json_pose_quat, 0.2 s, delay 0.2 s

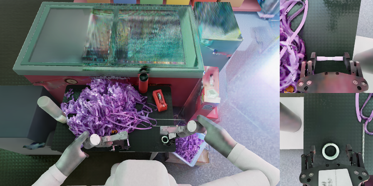R 305 -159 66, -3 53 -85, 100 5 0, 65. L 287 76 40, 16 -71 -69, -98 -22 0, 59. Camera 52 11 1128, 47 -1 -88, 1 -100 1
{"right": {"position": [0.305, -0.159, 0.066], "rotation": [0.200, -0.663, -0.696, -0.190], "gripper": 0.065}, "left": {"position": [0.287, 0.076, 0.040], "rotation": [0.245, 0.717, -0.574, 0.310], "gripper": 0.059}}

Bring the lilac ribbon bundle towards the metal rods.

{"right": {"gripper": 0.067}, "left": {"position": [0.290, 0.044, 0.031], "rotation": [0.245, 0.708, -0.594, 0.294], "gripper": 0.056}}
